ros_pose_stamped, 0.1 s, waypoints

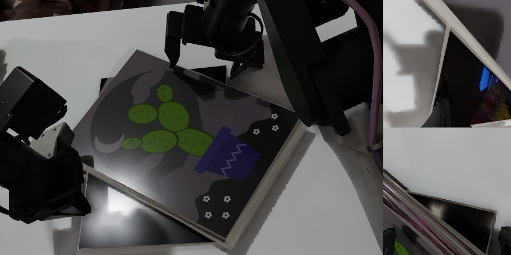R 425 -5 33, -5 43 -90, 8 -90 -43, 90. L 194 142 23, 4 -27 -96, 31 -91 27, 0. Camera -114 -194 727, 51 23 -83, 12 -97 -20
right_pose: {position: {x: 0.4248, y: -0.0050, z: 0.0327}, orientation: {x: -0.974, y: -0.043, z: 0.017, w: 0.222}}
right_gripper: {position: 0.0896}
left_pose: {position: {x: 0.1942, y: 0.1423, z: 0.0233}, orientation: {x: 0.978, y: 0.158, z: 0.000, w: 0.138}}
left_gripper: {position: 0.0000}

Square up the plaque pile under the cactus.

right_pose: {position: {x: 0.4230, y: -0.0287, z: 0.0920}, orientation: {x: -0.974, y: -0.043, z: 0.008, w: 0.221}}
right_gripper: {position: 0.0790}
left_pose: {position: {x: 0.2050, y: 0.1497, z: 0.0284}, orientation: {x: 0.971, y: 0.190, z: 0.017, w: 0.146}}
